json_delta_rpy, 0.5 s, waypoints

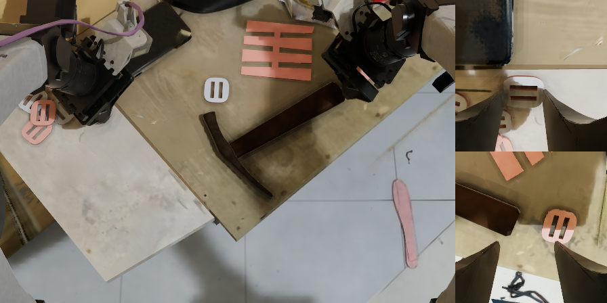R 402 -186 46, 22 39 -89, 82 -57 -4, 60. L 369 216 17, 22 -31 -92, -77 -64 3, 41. Camera -16 13 882, 34 0 -94, 0 -100 0

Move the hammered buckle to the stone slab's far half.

{"right": {"position": {"x": 10.3, "y": -20.1, "z": 23.6}, "rotation": {"roll": -1.0, "pitch": -1.7, "yaw": -12.7}}, "left": {"position": {"x": 6.6, "y": 2.1, "z": 4.3}, "rotation": {"roll": 0.2, "pitch": -1.1, "yaw": 0.4}, "grip": 0.34}}
